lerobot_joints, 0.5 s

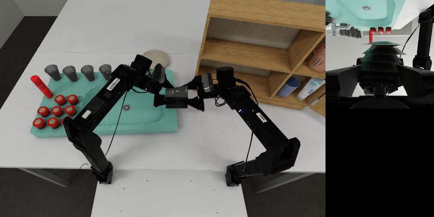R joints 17 81 72 -25 -66 -31, 275 -47 227, 3 98 -21, -100 3 1, 65. L joints -28 96 98 -57 49 46, 274 -6 220, -4 -84 -53, 100 -4 -1, 70. Camera -193 29 837, 54 1 -84, 1 -100 0
{"right_j1.pos": 16.8, "right_j2.pos": 81.1, "right_j3.pos": 71.5, "right_j4.pos": -24.9, "right_j5.pos": -66.5, "right_j6.pos": -31.5, "right_grip.pos": 74, "left_j1.pos": -28.0, "left_j2.pos": 95.6, "left_j3.pos": 97.8, "left_j4.pos": -57.1, "left_j5.pos": 49.0, "left_j6.pos": 45.5, "left_grip.pos": 80}

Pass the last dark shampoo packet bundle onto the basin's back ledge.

{"right_j1.pos": 15.7, "right_j2.pos": 81.3, "right_j3.pos": 72.5, "right_j4.pos": -28.1, "right_j5.pos": -67.6, "right_j6.pos": -33.9, "right_grip.pos": 100, "left_j1.pos": -27.4, "left_j2.pos": 95.6, "left_j3.pos": 98.5, "left_j4.pos": -58.3, "left_j5.pos": 48.5, "left_j6.pos": 46.4, "left_grip.pos": 65}
